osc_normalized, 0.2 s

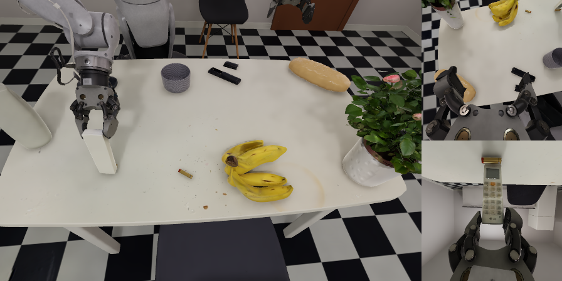R 622 -161 127, 76 -16 -63, 19 98 -2, 50. L 355 452 230, 75 -30 -59, -37 -93 1, 121. Camera 990 -12 541, -56 21 -80, 27 96 6

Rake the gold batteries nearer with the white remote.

[-0.191, 0.051, -0.011, 0.011, 0.008, -0.013, 0.87, 0.000, 0.000, 0.000, 0.000, 0.000, 0.000, -1.00]
